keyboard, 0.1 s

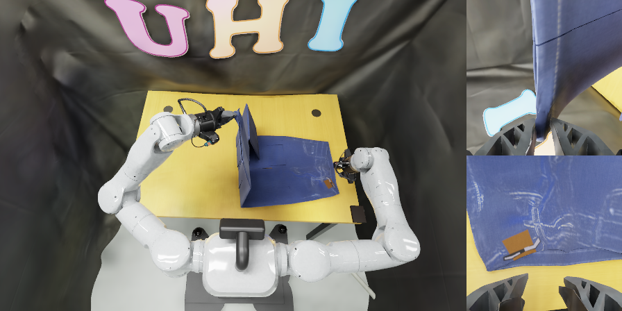R 507 1094 502, -6 97 25, 0 -25 97, 30. L 4 743 552, 78 37 50, -44 90 2, 9. Camera 1266, 1 88 47, 100 -1 0

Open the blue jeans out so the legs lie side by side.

L> a10 f2 s1 e1 l1 x9
